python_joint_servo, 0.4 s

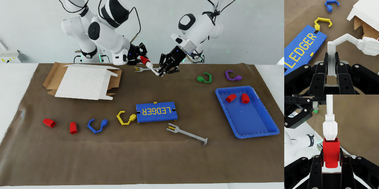R joints 17 -10 13 -125 49 110 -16, 348 -6 233, -31 62 -72, 32 -65 -69, 32. L joints -35 -22 -6 -146 -59 155 64, 432 79 212, 32 -63 -71, -82 -56 13, 14. Camera 1041 -46 876, -58 3 -82, 2 100 2
right.servo_j([0.292, -0.174, 0.229, -2.189, 0.864, 1.928, -0.283])
right.gripper.move(0.032)
left.servo_j([-0.603, -0.390, -0.097, -2.548, -1.022, 2.714, 1.120])
left.gripper.move(0.014)

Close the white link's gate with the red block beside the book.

right.servo_j([0.293, -0.145, 0.230, -2.156, 0.861, 1.926, -0.282])
right.gripper.move(0.000)
left.gripper.move(0.000)
